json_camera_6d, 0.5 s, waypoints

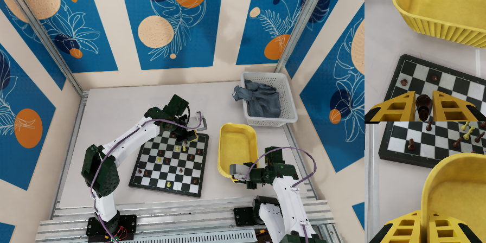R 214 226 866, -70 18 69, 9 -93 34, 5. L 50 52 888, 60 31 74, 15 87 -48, 13. Camera 954, -2 -55 -83
{"right": {"position": [0.214, 0.226, 0.866], "rotation": [-0.711, -0.304, -0.634, 0.093, -0.935, 0.343], "gripper": 0.005}, "left": {"position": [0.050, 0.052, 0.888], "rotation": [0.785, -0.396, -0.476, 0.145, 0.865, -0.480], "gripper": 0.013}}

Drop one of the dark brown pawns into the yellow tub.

{"right": {"position": [0.214, 0.226, 0.866], "rotation": [-0.711, -0.304, -0.634, 0.093, -0.935, 0.343], "gripper": 0.000}, "left": {"position": [0.184, 0.048, 0.891], "rotation": [0.706, -0.476, -0.524, 0.249, 0.860, -0.446], "gripper": 0.000}}
